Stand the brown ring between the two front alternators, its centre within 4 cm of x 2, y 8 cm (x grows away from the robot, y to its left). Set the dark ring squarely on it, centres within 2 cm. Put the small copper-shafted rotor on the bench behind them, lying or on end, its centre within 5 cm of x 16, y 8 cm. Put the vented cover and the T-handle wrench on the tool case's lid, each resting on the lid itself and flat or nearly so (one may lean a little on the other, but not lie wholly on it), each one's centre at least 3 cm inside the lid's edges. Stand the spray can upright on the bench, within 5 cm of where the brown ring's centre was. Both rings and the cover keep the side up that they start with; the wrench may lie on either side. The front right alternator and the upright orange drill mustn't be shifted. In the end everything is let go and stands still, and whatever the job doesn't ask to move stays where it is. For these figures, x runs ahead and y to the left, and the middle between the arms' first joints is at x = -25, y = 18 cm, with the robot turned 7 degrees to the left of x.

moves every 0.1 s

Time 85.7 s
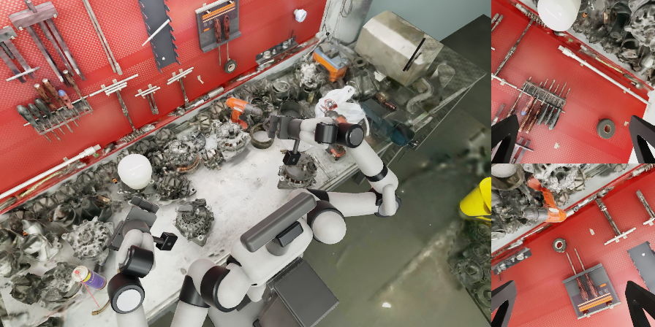C559 R526698406454563562412461474089e610724352 L424697329454562563452542423090e452725234

R505511507498502499460
R510521515497504497460
R513529520495505497464
R512530520495505497485e498512496
R512530520495505496500e498511498
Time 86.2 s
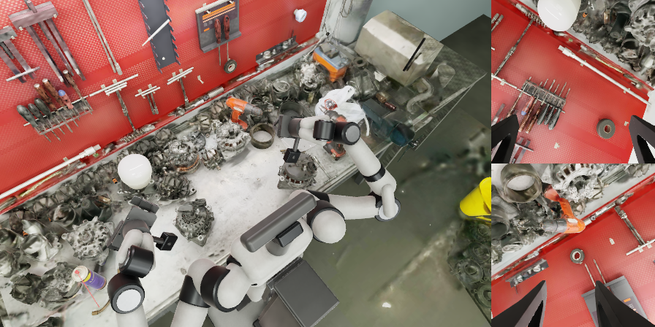C559 R530710414460570559409462484039e610727350 L424697329454562563452542423090e452725234

R512527519497505496500
R512526520497505496500
R511530521495505496500
R510529521495505496500
R510528522495505496500
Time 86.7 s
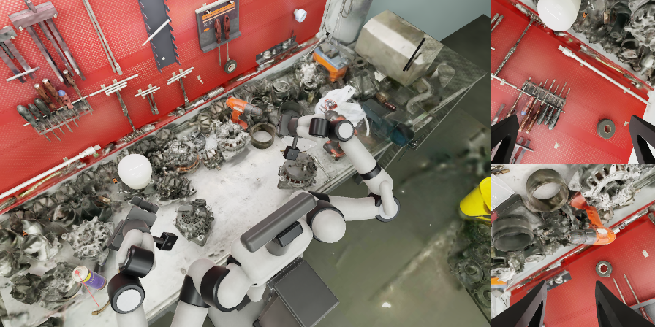C559 R536724424470576557406468494039e610728350 L424697329454562563452542423090e452725234

R509528522494506496500
R508528522494506496500
R507528522494505495500
R507529522494505495500e497500513
R506528522495506496500e496501514
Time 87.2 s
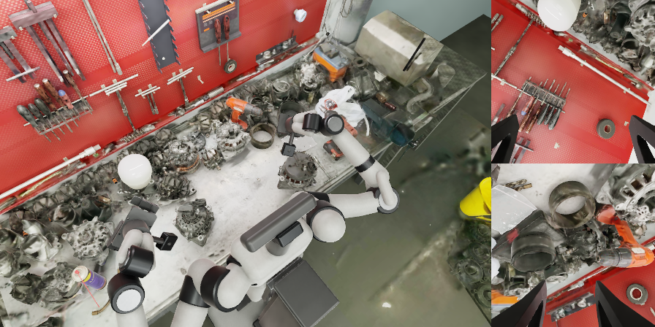C559 R539740434481585549403475506039e610726355 L424697329454562563452542423090e452725234

R506524523496506496500
R507522524496506496500
R504526523494505495500
R502527522495505495500
R503527523495505495500e493492521
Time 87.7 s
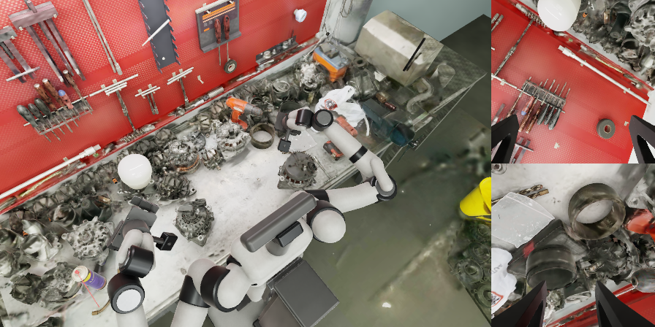C559 R541755445492591542403483518039e609722363 L424697329454562563452542423090e452725234

R502527522495505495500e492491522
R502523524495506496500
R499520524496505496500
R499525522495504495500
R500515513498502496500
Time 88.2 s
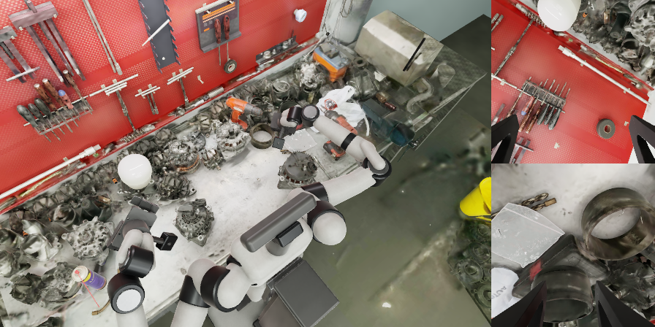C559 R542770454502595531404493528039e604714375 L424697329454562563452542423090e452725234

R499511512499502497500
R497513513498503498500
R499517512497503497500
R499508508
R498505506499501499500
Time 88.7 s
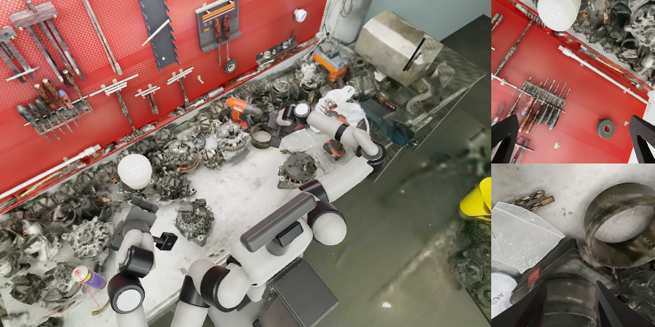C559 R541776458506596529405496532039e599706382 L424697329454562563452542423090e452725234

R498509505498502499500
R499510505498501498500e488480513
R499507504499501499500e489481511
R498503504499501499500
R494497507
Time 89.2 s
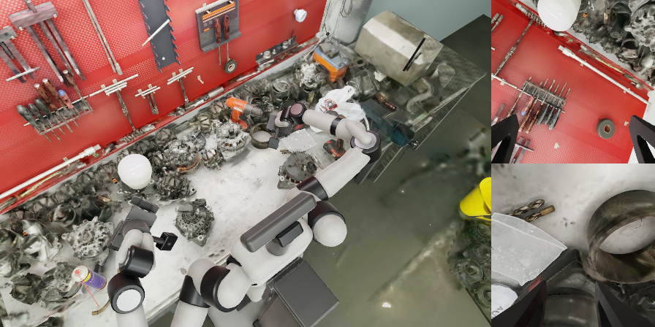C559 R541781459508597525406499534039e595700387 L424697329454562563452542423090e452725234

R497501507500500499500
R499504505
R500504502
R501502500
hold
